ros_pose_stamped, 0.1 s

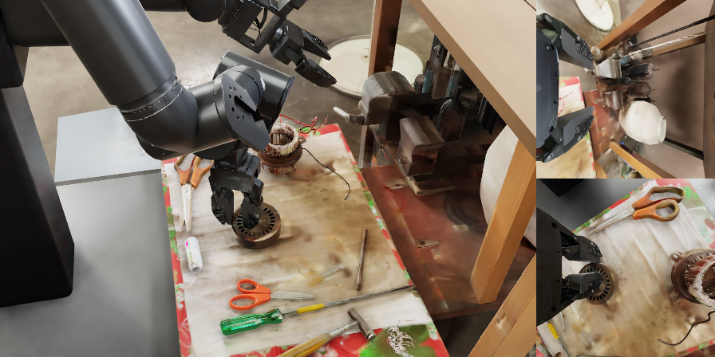R 213 -23 31, 1 1 -100, 88 -47 0, 22. L 478 232 183, 81 -11 -58, -14 -99 -1, 82. Camera 102 -855 923, 15 72 -68, 98 -20 0
right_pose: {position: {x: 0.2135, y: -0.0230, z: 0.0309}, orientation: {x: -0.857, y: -0.516, z: -0.005, w: 0.003}}
right_gripper: {position: 0.0225}
left_pose: {position: {x: 0.4776, y: 0.2319, z: 0.1833}, orientation: {x: 0.886, y: -0.067, z: 0.458, w: 0.027}}
left_gripper: {position: 0.0824}

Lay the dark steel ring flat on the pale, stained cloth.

right_pose: {position: {x: 0.2130, y: -0.0251, z: 0.0247}, orientation: {x: -0.856, y: -0.516, z: -0.003, w: 0.000}}
right_gripper: {position: 0.0000}
